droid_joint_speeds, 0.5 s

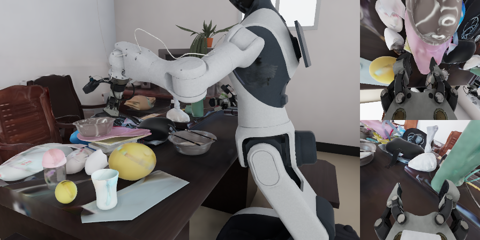R joints -116 6 55 -106 -36 12 -55, 320 -328 140, 80 57 -18, 60 -77 23, 99. L joints 49 -26 -66 -96 6 37 -73, 482 386 238, 40 -16 -90, 32 -90 30, 45. Camera -256 1226 493, 44 -86 -26, -89 -46 0

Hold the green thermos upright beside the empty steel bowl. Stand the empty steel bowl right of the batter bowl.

[0.00, -0.10, -0.05, 0.08, 0.40, -0.06, -0.21, 0.09, -0.30, -0.13, 0.22, 0.39, 0.02, -0.03, 0.06, 0.61]
